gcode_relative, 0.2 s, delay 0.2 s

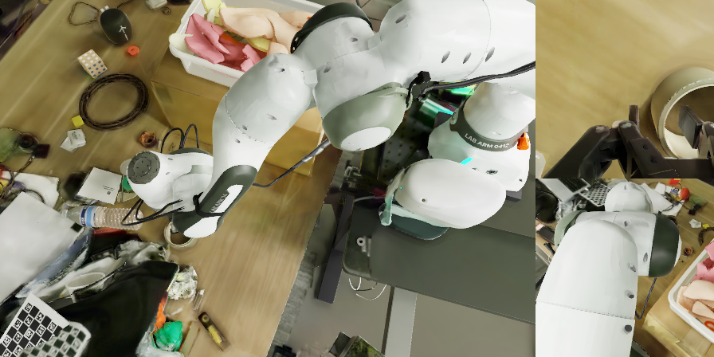R 614 302 42, -1 -1 -100, -44 90 0, 42. Camera 293 519 1033, 12 -37 -92, -95 -31 0

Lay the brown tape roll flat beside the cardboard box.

G91 G1 X-0.5 Y0.0 Z-0.2 A0.0 B0.0 C0.0 S42.8
